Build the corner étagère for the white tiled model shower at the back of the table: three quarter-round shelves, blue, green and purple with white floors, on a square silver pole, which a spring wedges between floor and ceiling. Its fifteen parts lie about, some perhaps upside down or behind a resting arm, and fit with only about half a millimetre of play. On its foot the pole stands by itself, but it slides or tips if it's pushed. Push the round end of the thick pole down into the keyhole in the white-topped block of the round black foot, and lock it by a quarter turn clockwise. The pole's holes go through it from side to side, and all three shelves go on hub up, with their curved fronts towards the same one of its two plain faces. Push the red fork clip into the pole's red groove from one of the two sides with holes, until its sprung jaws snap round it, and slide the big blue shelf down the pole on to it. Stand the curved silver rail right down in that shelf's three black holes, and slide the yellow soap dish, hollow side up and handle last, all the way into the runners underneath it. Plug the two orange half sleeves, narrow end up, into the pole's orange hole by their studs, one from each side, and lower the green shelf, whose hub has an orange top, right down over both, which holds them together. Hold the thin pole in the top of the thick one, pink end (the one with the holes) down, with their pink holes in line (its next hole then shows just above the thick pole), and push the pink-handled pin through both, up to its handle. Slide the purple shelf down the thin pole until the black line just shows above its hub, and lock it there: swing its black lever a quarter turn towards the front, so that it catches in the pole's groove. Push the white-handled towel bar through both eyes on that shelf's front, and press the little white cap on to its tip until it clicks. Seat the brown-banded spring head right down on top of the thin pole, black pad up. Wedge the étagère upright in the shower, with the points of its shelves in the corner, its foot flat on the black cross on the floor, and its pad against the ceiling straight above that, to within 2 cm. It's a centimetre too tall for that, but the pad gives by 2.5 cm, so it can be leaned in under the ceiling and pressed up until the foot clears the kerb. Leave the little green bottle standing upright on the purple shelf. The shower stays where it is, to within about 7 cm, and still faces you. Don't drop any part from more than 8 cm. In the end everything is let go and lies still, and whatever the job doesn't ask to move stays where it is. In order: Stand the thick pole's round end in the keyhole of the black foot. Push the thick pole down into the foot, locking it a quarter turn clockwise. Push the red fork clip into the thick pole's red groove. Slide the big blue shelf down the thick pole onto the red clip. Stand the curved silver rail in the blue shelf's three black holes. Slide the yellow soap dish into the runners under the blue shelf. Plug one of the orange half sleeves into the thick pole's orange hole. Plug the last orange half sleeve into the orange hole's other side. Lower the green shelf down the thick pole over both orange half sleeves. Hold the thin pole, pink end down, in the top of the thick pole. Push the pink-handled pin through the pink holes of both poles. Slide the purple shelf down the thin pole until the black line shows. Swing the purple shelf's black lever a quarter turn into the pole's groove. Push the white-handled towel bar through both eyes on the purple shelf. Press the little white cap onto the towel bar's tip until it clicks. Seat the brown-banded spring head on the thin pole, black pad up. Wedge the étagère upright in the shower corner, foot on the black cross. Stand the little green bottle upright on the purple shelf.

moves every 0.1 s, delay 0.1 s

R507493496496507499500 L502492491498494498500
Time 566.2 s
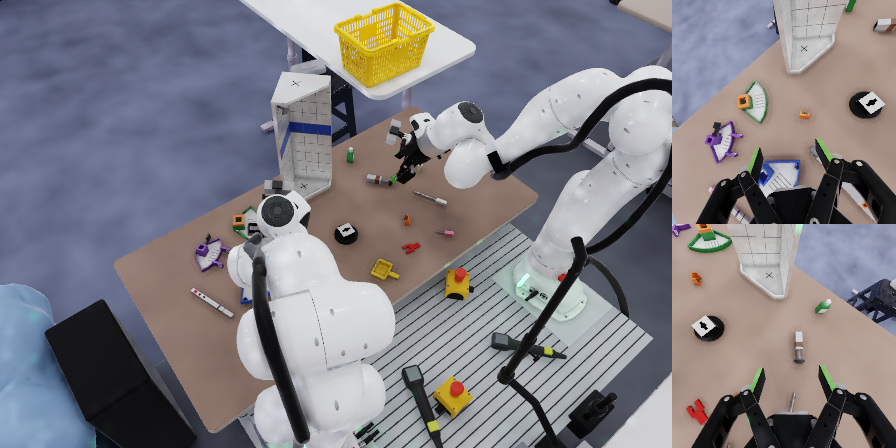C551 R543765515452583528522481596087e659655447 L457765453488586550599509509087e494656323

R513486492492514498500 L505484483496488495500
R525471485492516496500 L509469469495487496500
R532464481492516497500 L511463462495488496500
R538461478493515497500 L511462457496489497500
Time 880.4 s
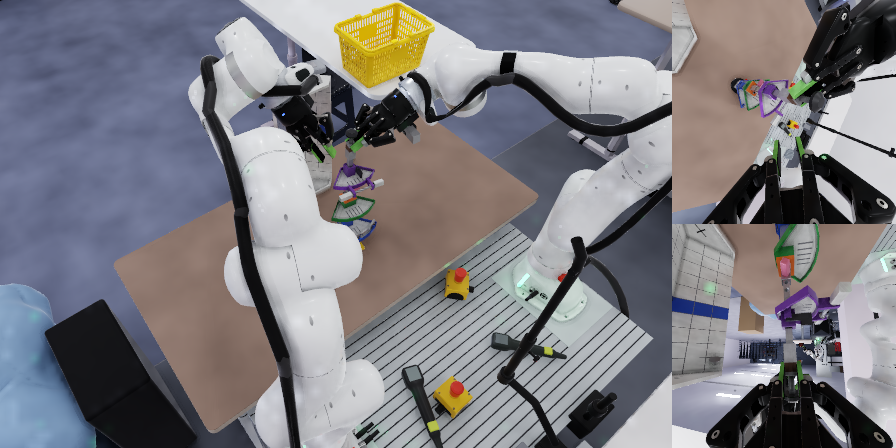C551 R507700470423550460548505413020e663655443 L495695456555581481581442487030e482662358

R500509500
R500508500
R500505500
R500505500
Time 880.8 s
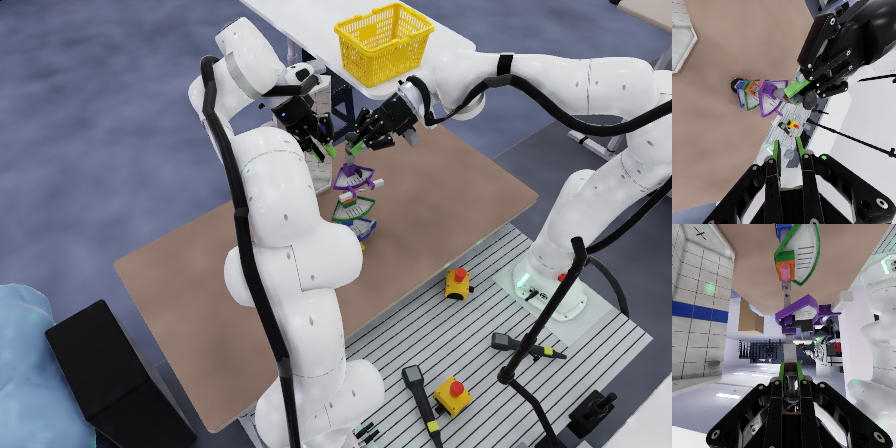C551 R507703470423550460548505412020e662655443 L495695456555581481581442487030e482662358

R500504500
R500506500
R500506500500500501490
R500504500
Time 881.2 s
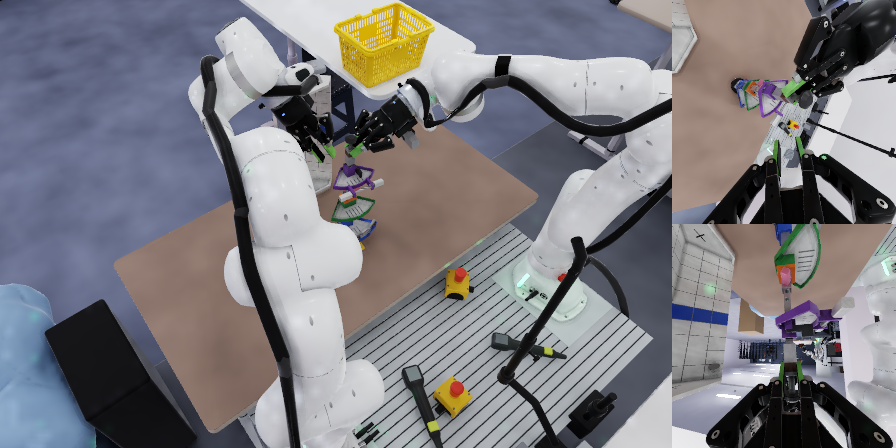C551 R507704470423549460548505412020e662655444 L495695456555581481581442487030e482662358

R501502500
R502503500
R502503500
R502503500
R502503500
R502503500
R501502500
R501502500
R501502500
R500502500
R500502500
R500502500
R500501500500500500515
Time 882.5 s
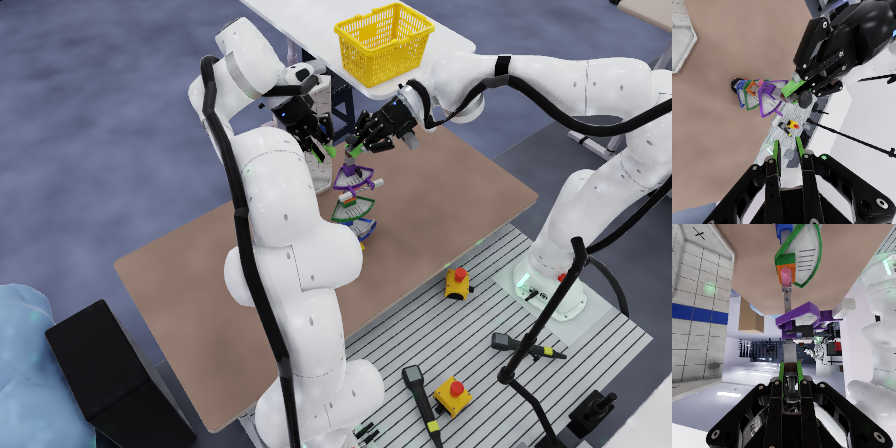C551 R507704470422549460548505412020e662655444 L495695456555581481581442487030e482662358

R500501500500500500515
R500501500500500500515
R499498500500500500508
R499495500
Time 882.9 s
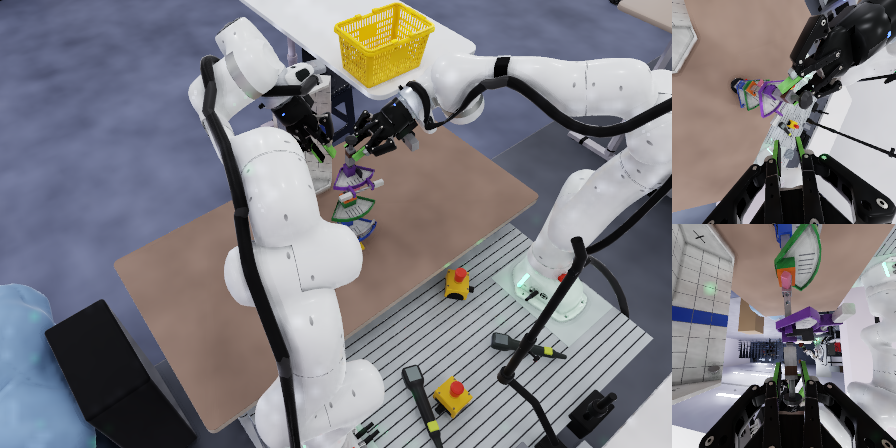C551 R507705470422549460548505413035e662655444 L495695456555581481581442487030e482662358

R499497500
hold
hold
hold
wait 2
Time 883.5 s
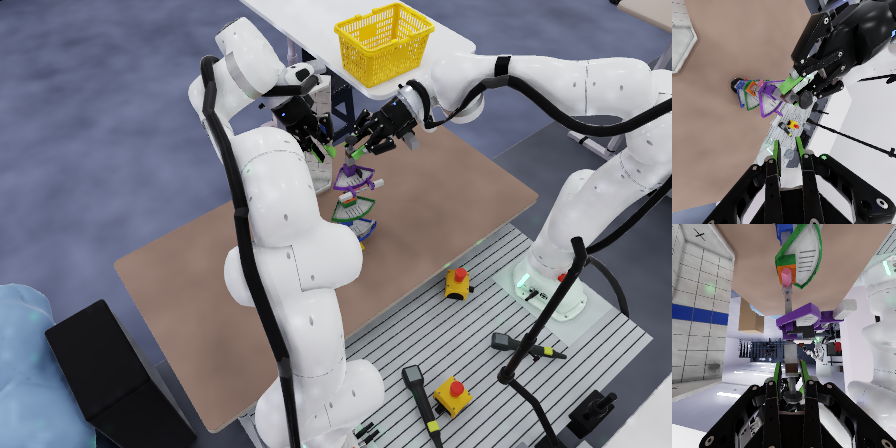C551 R507705470422549460548505412035e662655444 L495695456555581481581442487030e482662358

hold
hold
R508495504 L497503497500495506500
R515491508 L494507493500489512500
R521488510 L489515484501487515500
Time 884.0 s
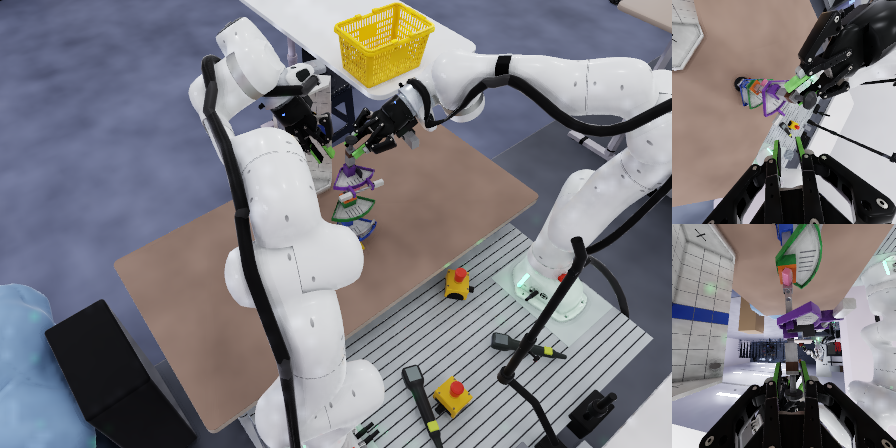C551 R509703472422549460548505412035e664656443 L493696455549586485586449494030e484660353

R521489508 L485521478501487515500
R514494506504498503500 L481526477501489512500
R510496505509495507500 L483524478502490510500
R507499503509495507500 L485521481502491509500
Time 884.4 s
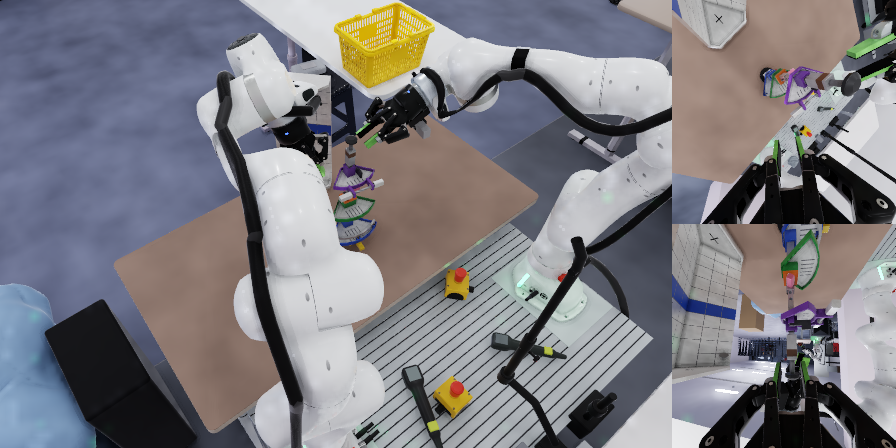C551 R515699475422548461551514415035e669656441 L486705446535593493594466509030e491656337

R507499503508496507500 L485521480502492509500
R507499504509496507500 L484522480502491509500
R507500505509496507500 L482523478503491509500
R504500503505498504500 L490515486502495505500
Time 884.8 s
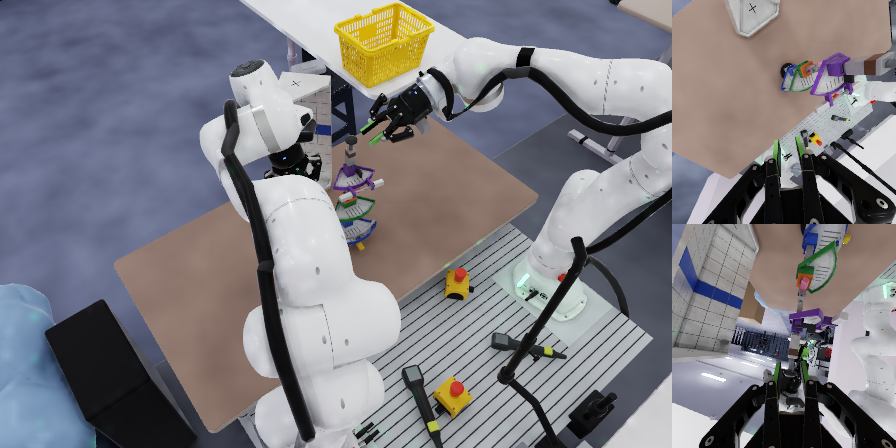C551 R518699477420546462554530421035e671657440 L479713437523597500595477521030e496656324

R504500502505498505500 L491514486502494505500
R505501504508496507500 L485518485502492507500
R507502507509496507500 L481524477503491509500
R504501504505497504500 L490514485502494506500
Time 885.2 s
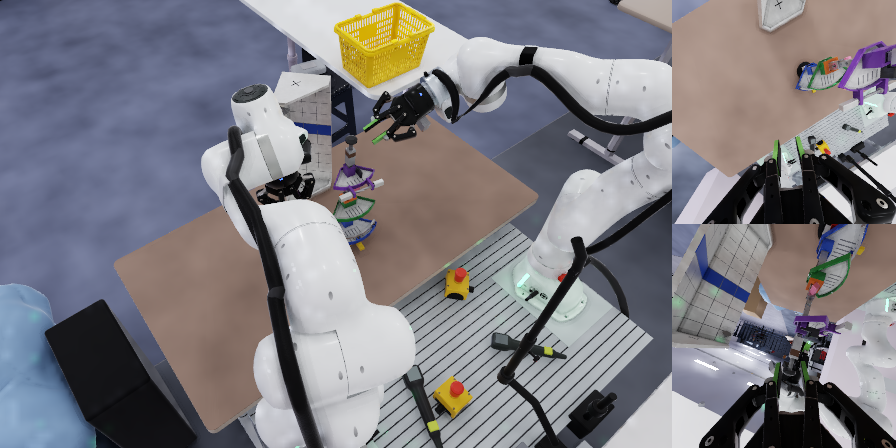C551 R520699479418544463555542428035e672657440 L473720430514599505594485531030e501657314

R504501503506497505500 L490513487503494506500
R505502505509496507500 L485518485503491508500
R506504508509497507500 L483522479504491508500
R507505508511496508500 L485520479506489509500
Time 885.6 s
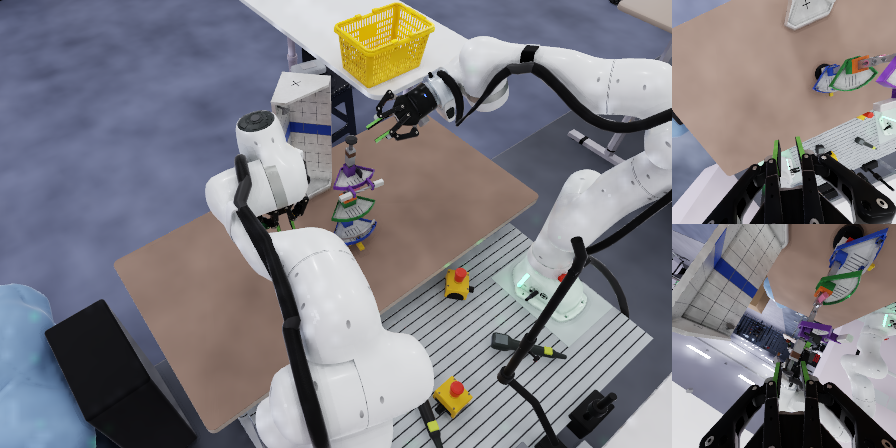C551 R522700482417542464555554436035e673657441 L468727423504599511591492541030e508661303

R507506510514495510500 L482519481507486511500
R508509513514495511500 L486517483507486512500
R507510513514495511500 L492512488508486511500
R507510513515495510500 L496504497505492507500
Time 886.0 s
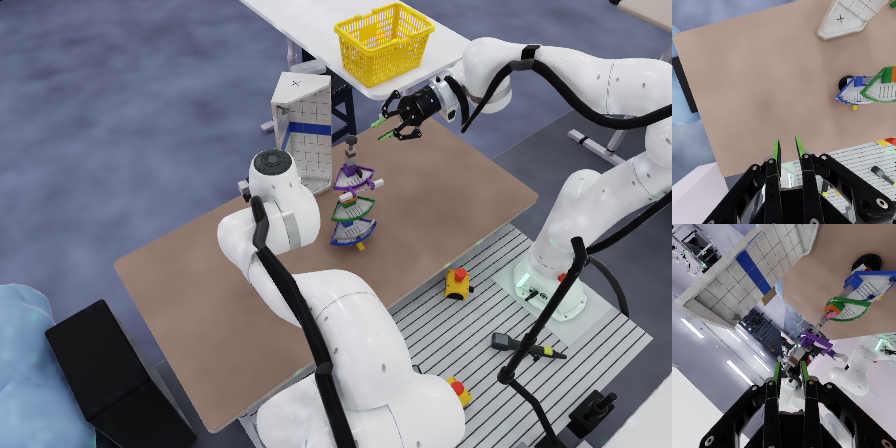C551 R525704487414537466550574455035e674657442 L462733417487597521581499559030e516667293

R506511514515495510500 L498503499501498503500
R506512514515496510500 L499500502
R506513514515496510500 L499499502
R506513514516496510500
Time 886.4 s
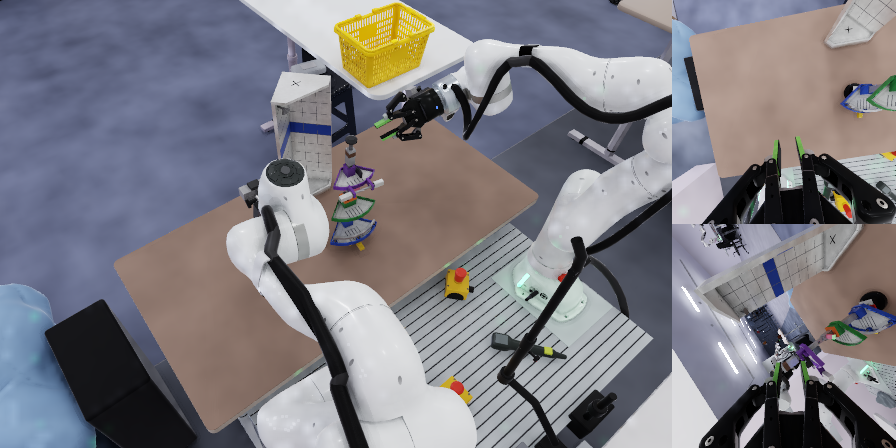C551 R527709493411533468541588478035e674657444 L462734416484596522580500560030e519669291

R505512515515496510500
R505514516515497509500
R506515515516497509500
R506514515516497510500
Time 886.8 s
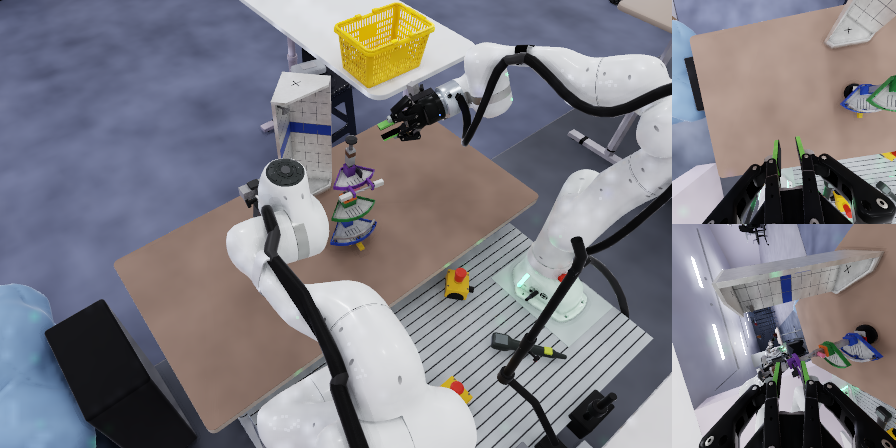C551 R529715500409529470529596503035e672657446 L462734416484596521580500560030e519669291

R506514516516497510500
R505515516516497509500
R504514515516497509500
R505514515516498509500
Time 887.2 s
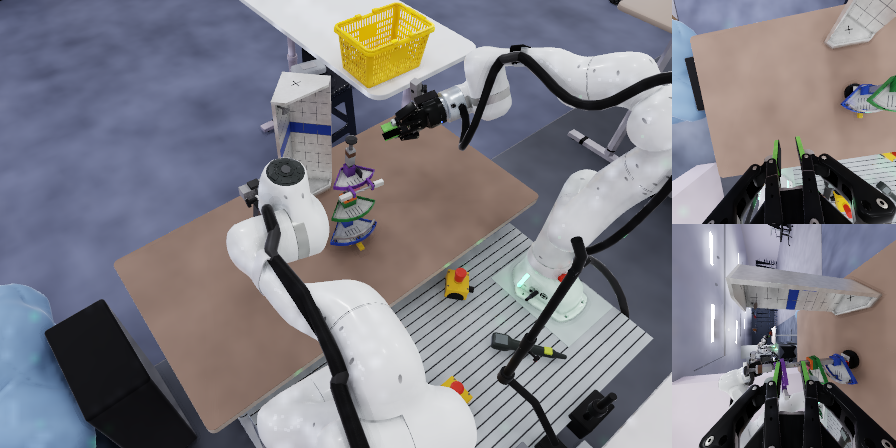C551 R532721506407524472516595528035e669656449 L462734416484596521580500560030e519669291

R505515516516498509500
R505514515516498509500
R504514515516498509500
R504514516517499509500
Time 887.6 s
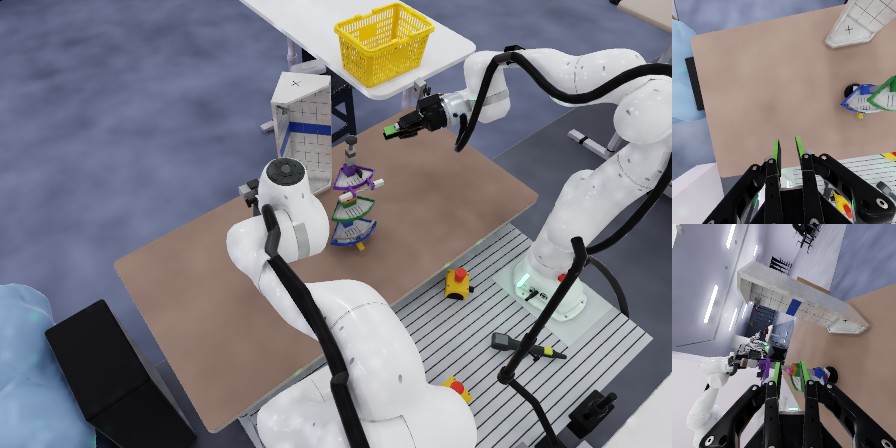C551 R534727513405519474503586551035e664655453 L462734416484596521580500560030e519669291

R504513514517499508500
R504512514517500508500
R504512514517500509500
R503512513517500509500
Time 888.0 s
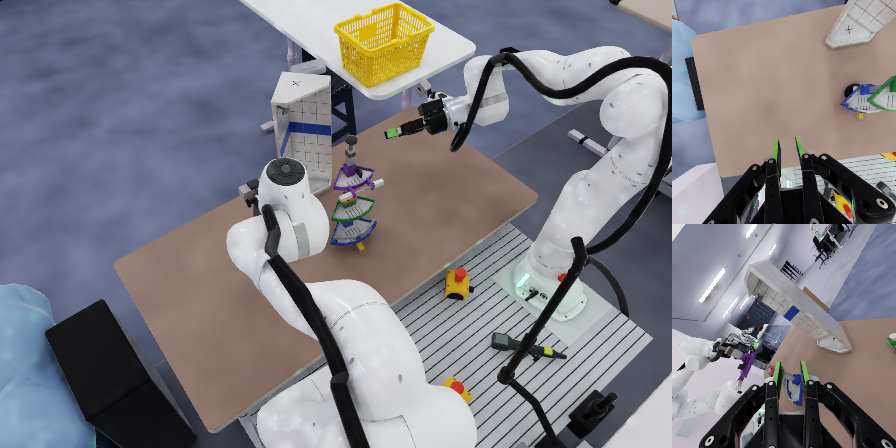C551 R536733519404514477493569572035e660655457 L462734416484596521580500560030e519669291

R504512512516500508500
R503510512517500507500
R503509512517500508500
R502509511517501508500
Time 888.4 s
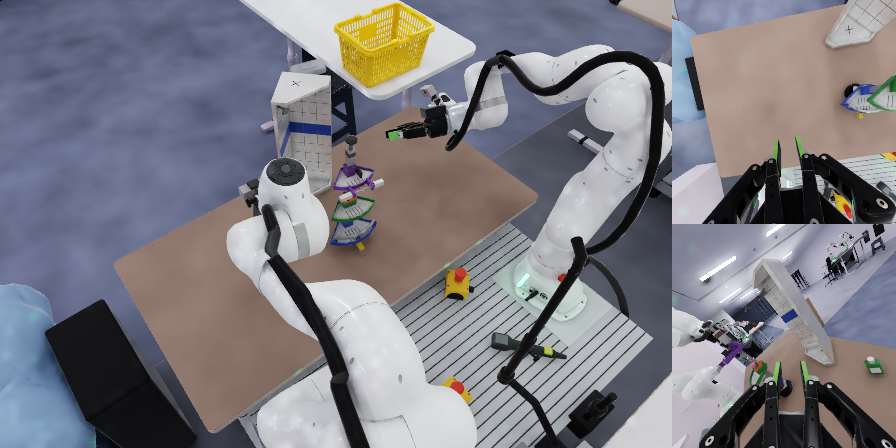C551 R537737524403509479486548587035e655656461 L462734416484596521580500560030e519669291

R502508509515501507500
R502504505510501504500
R502503504509501504500
R502503505512501505500
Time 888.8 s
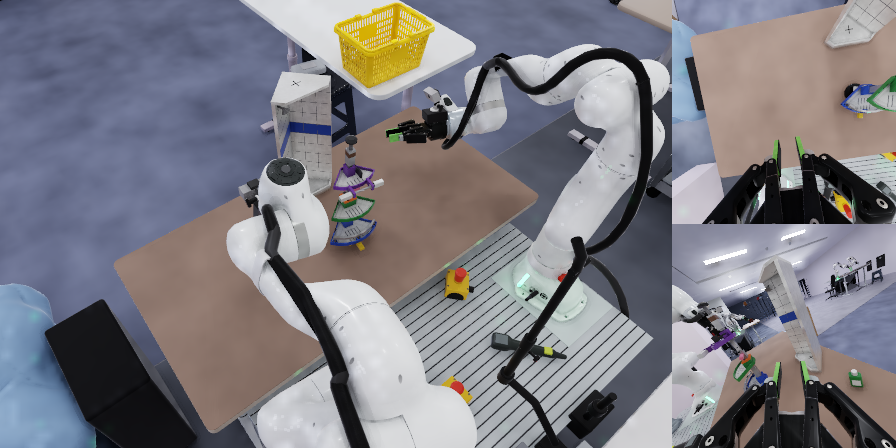C551 R538740526402506481484530594035e652656464 L462734416484596521580500560030e519669291

R501505505511501505500
R501505505513501506500
R501503505516502507500
R501503504517502507500
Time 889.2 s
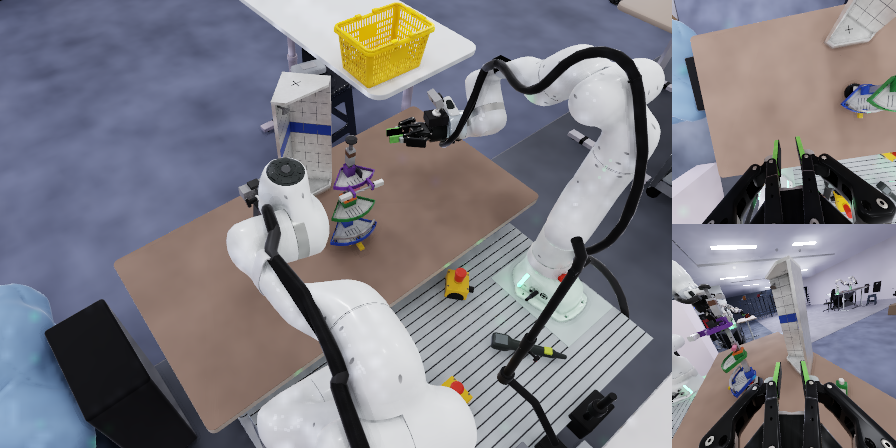C551 R538742528402501483483508598035e650657466 L462734416484596521580500560030e519669291

R501502502518503507500
R501500501510502504500
hold
hold
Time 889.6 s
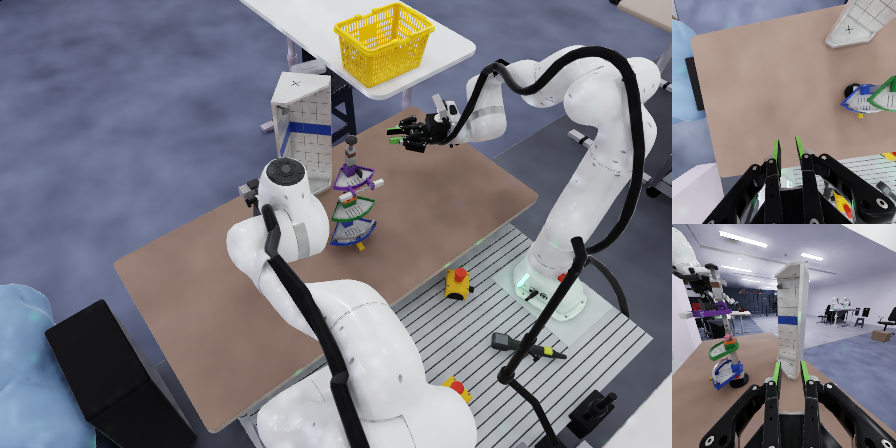C551 R538742529401498485485492599035e648657467 L462734416484596521580500560030e519669291

hold
L500501499e499499500
L501503499499499500500e497498501
L502507498497499500500e494497501
L504511498496498501500e490495502
L504513497495497501500e488494502
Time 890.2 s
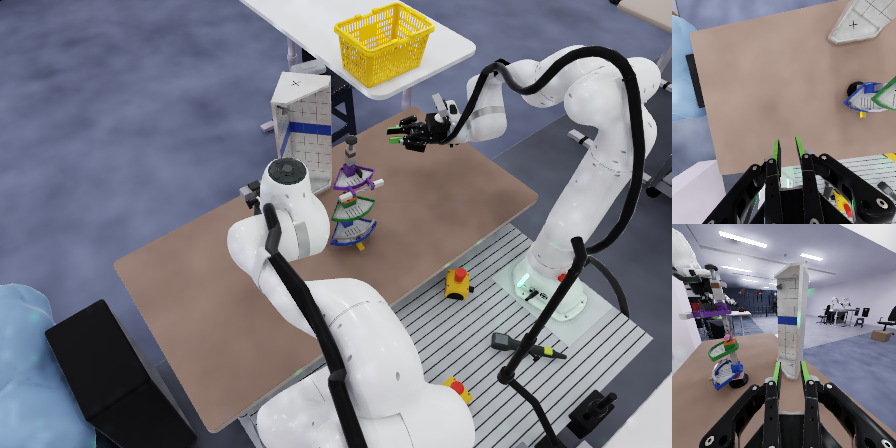C551 R538742529401498485485492599035e648657467 L463736416483597517579503562030e517668292

L505514495494497502500e486494502
L505517494493496503500e484493503
L506518494493496504500e481492505
L506520494493495505500e480492507
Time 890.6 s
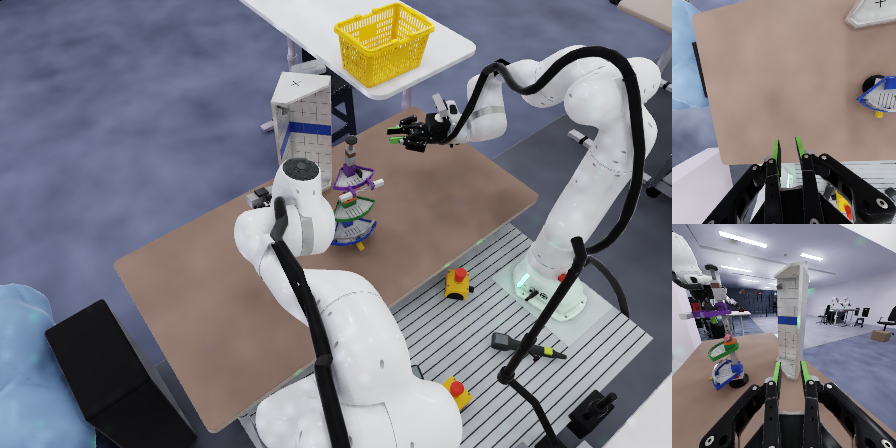C551 R538742529401498485485492599035e648657467 L465743413477597506575514565030e512665294

L504520493493495507500e480491509
L504520493492495509500e480491511
L504519494493495511500e479491514
L502518495494496512500e479491516
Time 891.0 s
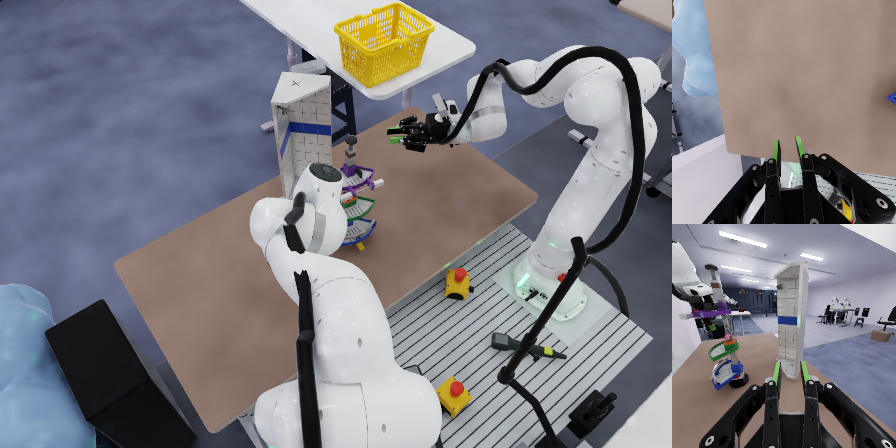C551 R539742529401498485485492599035e648657467 L466752410465593492566531568030e504661299

L502517496496496514500e480492517
L501516497497497515500e482492519
L501514500499498517500e484493521
L501512503502499518500e486493524
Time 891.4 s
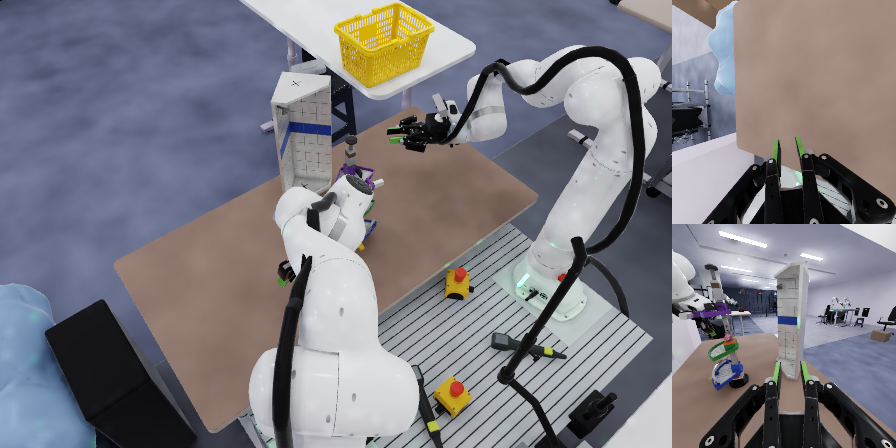C551 R539742529401498485485492599035e648657467 L467758409445582486554548569030e498658307

L502511506504500519500e489494525
L503509508506502519500e492495526
L505507512508504519500e495496528
L507505515510505518500e497497527
